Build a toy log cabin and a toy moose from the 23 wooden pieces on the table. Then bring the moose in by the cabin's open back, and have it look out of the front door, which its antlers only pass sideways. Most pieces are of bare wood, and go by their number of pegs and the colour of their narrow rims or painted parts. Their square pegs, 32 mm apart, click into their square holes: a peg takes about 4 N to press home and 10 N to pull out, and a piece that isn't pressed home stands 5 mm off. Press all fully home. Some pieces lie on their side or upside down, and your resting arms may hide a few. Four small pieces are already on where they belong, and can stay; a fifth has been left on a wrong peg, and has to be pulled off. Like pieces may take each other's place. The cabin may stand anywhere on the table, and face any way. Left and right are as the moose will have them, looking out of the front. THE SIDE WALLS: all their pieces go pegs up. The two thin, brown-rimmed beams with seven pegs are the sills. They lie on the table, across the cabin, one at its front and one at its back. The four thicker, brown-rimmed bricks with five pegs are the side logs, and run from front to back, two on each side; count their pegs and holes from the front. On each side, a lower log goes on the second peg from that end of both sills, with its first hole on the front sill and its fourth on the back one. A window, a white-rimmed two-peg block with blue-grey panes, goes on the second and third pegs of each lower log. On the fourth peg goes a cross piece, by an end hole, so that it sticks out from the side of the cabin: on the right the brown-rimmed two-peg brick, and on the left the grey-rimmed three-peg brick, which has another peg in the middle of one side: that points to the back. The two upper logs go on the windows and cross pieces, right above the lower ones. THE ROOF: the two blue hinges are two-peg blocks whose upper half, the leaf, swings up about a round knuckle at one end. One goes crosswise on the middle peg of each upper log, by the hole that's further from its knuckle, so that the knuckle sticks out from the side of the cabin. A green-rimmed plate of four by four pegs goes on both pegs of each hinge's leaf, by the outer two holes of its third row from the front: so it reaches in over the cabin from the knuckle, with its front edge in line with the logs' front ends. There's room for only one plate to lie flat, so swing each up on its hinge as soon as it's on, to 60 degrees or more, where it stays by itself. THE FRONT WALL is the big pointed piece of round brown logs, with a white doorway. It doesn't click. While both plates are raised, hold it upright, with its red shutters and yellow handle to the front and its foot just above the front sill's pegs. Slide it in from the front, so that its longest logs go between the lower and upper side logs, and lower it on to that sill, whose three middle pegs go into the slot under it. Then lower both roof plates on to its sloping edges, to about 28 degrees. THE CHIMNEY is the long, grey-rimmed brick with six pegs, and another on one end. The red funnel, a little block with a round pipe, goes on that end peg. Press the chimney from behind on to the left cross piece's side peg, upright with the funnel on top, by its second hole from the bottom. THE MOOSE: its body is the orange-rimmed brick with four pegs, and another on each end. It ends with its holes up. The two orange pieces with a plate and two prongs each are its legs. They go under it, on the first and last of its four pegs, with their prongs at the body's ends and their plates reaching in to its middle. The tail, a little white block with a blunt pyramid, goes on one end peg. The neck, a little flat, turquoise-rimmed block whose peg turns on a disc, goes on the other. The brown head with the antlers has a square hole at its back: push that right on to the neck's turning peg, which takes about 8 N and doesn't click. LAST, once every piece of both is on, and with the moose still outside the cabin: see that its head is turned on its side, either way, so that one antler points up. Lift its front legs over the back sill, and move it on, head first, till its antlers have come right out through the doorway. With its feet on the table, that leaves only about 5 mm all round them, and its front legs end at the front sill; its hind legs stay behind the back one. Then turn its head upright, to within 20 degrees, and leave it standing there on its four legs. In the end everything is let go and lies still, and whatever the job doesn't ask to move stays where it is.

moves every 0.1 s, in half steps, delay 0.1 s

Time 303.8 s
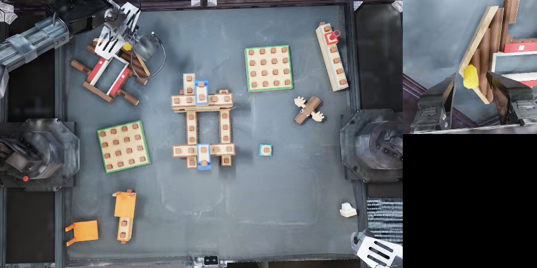C586 R594666201500600500588500453057 L447703328499600499447498415048

L502498500500502498460
L502498500500502500465
L500500500500500500479
L500498502500500500479
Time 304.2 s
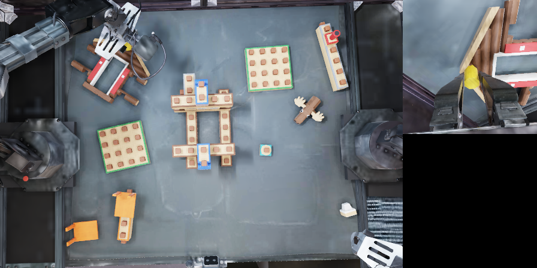C586 R594666201500600500588500453057 L447703328500600499447499415022

L500498500500500500479
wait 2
L500474500
L500450500
L526424469502510498490
L551408437504520498490
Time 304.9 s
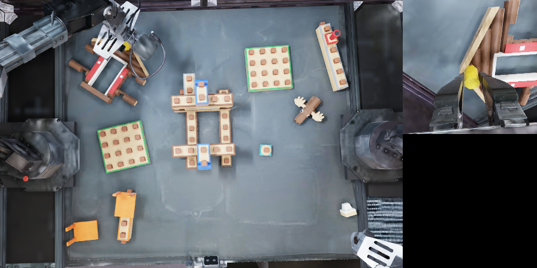C586 R594666201500600500588500453057 L446698327499600498446497416022

L573406402504524498490
L582408382502522498490
L574410378502512498490
L568410373
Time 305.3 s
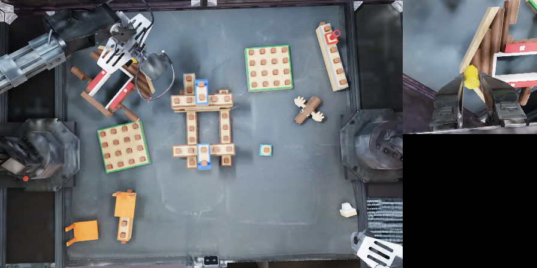C586 R594666201500600500588500453057 L459683309498600499436498423022

L563412371502492498490
L561416369504484498490
L557420363504468498490
L555424363504456498490
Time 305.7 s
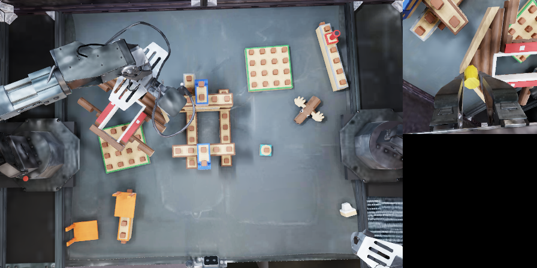C586 R594666201500600500588500453057 L469670286497600500446498416022

L551432362502444496490
L549440366502436496490
L544452378502430496490
L542464386502428496490
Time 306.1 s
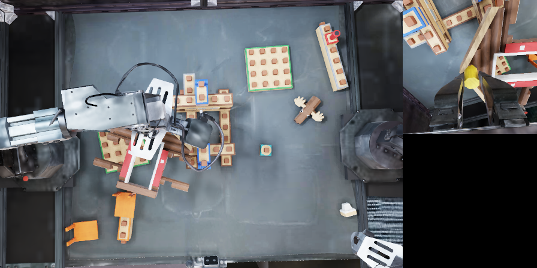C586 R594666201500600500588500453057 L477660263498600501484500401022

L539480396502426498490
L539486402500426498490
L541494408500428498490
L540498412500428496490
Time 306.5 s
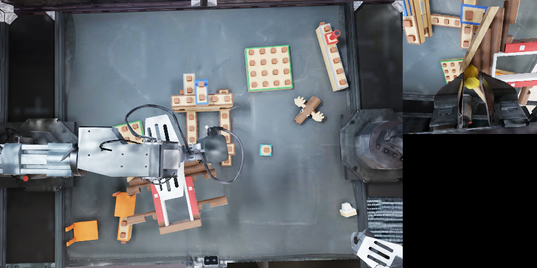C586 R594666201500600500588500453057 L483657246499600501532501405022

L540504416500426496490
L540508418500426498490
L542512422500426498490
L540516422500426496490
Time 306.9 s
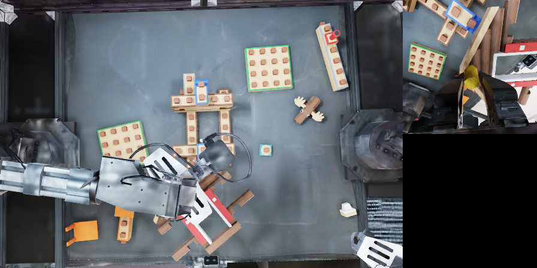C586 R594666201500600500588500453057 L490659232499600500573501431022

L542524426500426496490
L544530426500428496490
L550536426500428496490
L552544427500426496490
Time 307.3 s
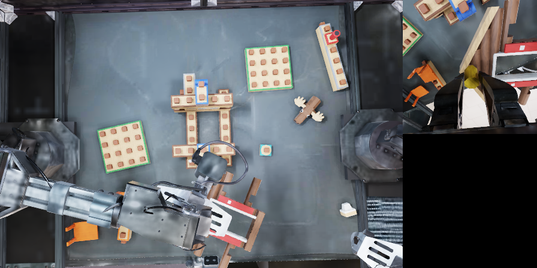C586 R594666201500600500588500453057 L498665219499600500596501473022

L556560427500426496490
L560570427500426496490
L564590431500436496490
L567602435500444496490
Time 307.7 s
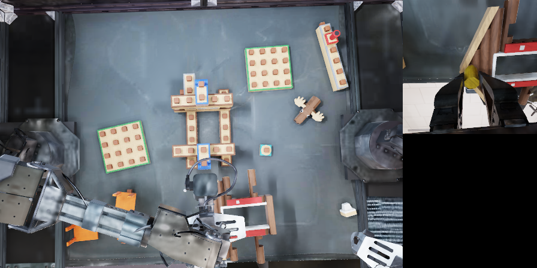C586 R594666201500600500588500453057 L508678208499600500598501519022

L558596453500462496490
L550582466500476496490
L537558478500488494490
L529544483500494496490
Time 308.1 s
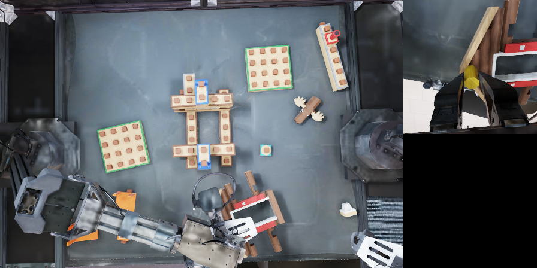C586 R594666201500600500588500453057 L516695201500600500593500537022

L517532489
L508526492
L504510494
L500504494
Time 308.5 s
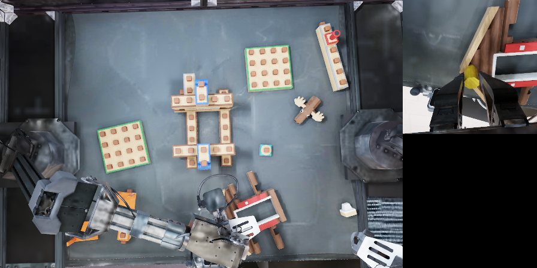C586 R594666201500600500588500453057 L519701201501600499593499538022

L498498496
L496498498
L496496498
L498494496
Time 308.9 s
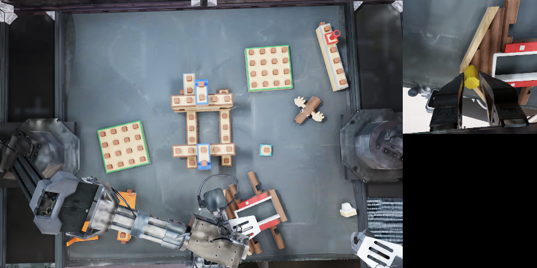C586 R594666201500600500588500453057 L518701201501600499592499538022

L498494496
L500494498
L500494500
L500494500
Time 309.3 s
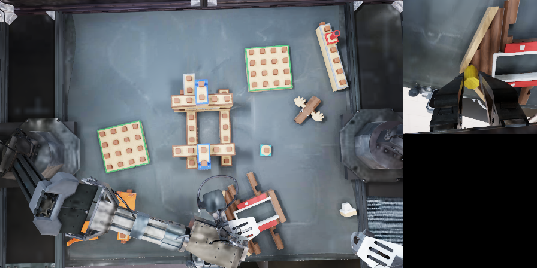C586 R594666201500600500588500453057 L518702200501600500592499538022

hold
L500496502
L500496502
L500496500
L502494500
L502494500
L502494500
L502494500
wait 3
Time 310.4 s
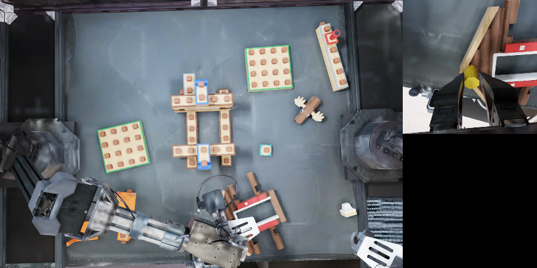C586 R594666201500600500588500453057 L518701200501600500592499538022

hold
L500506500
L500508500502502498490
L500512500
L498514500
L498512498
L498512496
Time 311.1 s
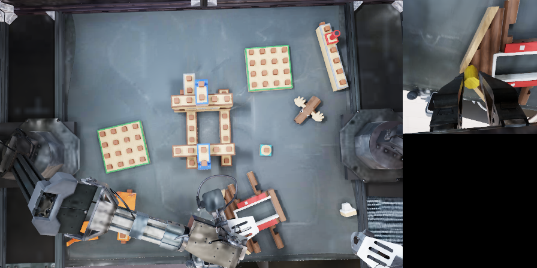C586 R594666201500600500588500453057 L518703200502600501593498538022

L498508498
L498508498
L498508498
L498506496
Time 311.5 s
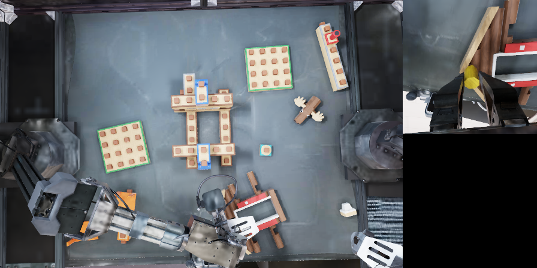C586 R594666201500600500588500453057 L518703200503600501593497538022

L496508496
L496506498
L498506498
L498506498
L496506498
L496506498
L498504498
L498504500
L498506498
L498504500
L498504500
L498504500
L498504500
L498504498
L498504500500500502514
L498504500500500502514
L500502498500500502512
hold
L504498508
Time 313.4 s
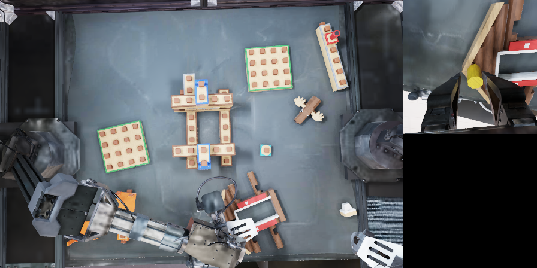C586 R594666201500600500588500453057 L517704199501600501593499537034

L508496506
L508496506
L506496504
L504498506
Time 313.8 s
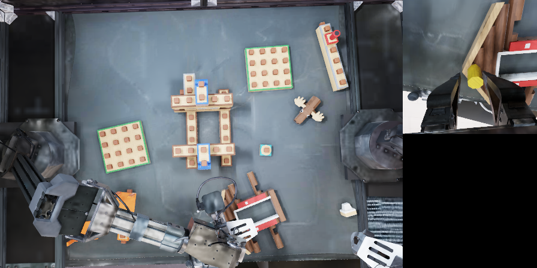C586 R594666201500600500588500453057 L518704199501600501593498537034

L502476506
L502452504
L504414508498504498500
L507380510496510494500
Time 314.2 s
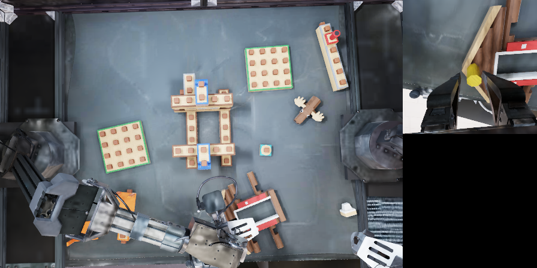C586 R594666201500600500588500453057 L517700200500600501593500536034

L524366541493530488507
L539370570491548484507
L549398599493558480508
L550420611493562478505
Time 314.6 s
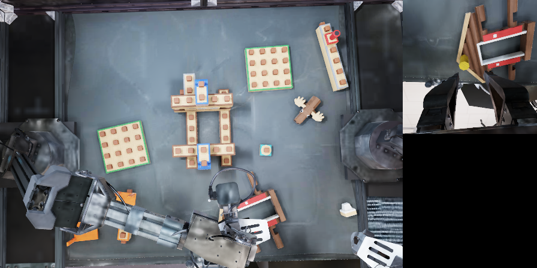C586 R594666201500600500588500453057 L523681209505600496599495510042

L548440613497564474507
L546450610500564470505
L544456614504564466507
L538466618506562466505
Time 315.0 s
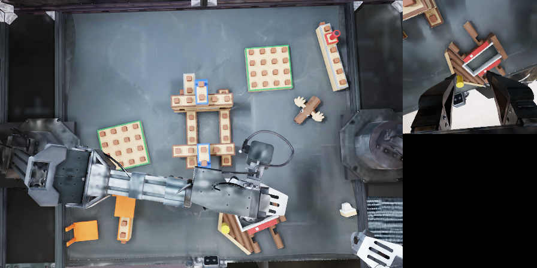C586 R594666201500600500588500453057 L531675229517598490593481468050

L534478624512562467507
L532482628516560467505
L527488634520558465500
L525492635524556465500
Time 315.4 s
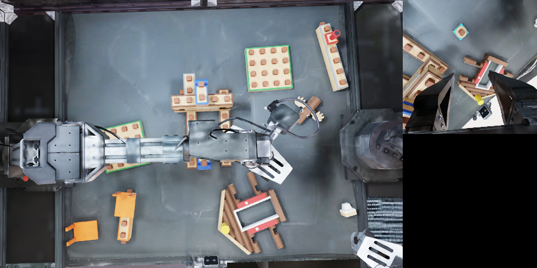C586 R594666201500600500588500453057 L536675252530595489568470433056

L521498641530554465500
L517504643532552466500
L513510645536548468500
L509518643538544470500
